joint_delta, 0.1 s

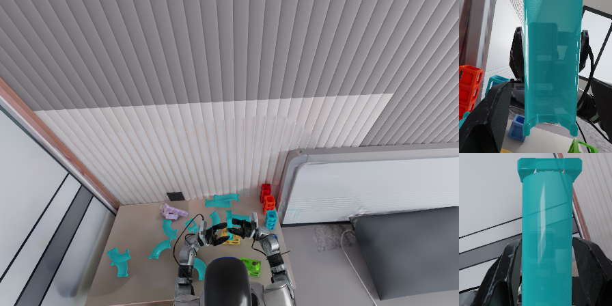R joints -22 -15 4 0 54 18 64, 278 -14 232, 18 86 47, 95 -3 -32, 39. L joints -23 17 -3 0 -42 26 -71, 265 -7 197, 8 -93 35, -95 4 32, 61. Camera -47 -11 1051, 66 -4 -75, -10 -99 -3

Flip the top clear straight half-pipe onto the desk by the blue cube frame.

R500500500500500500500461 L502500498497504500503499
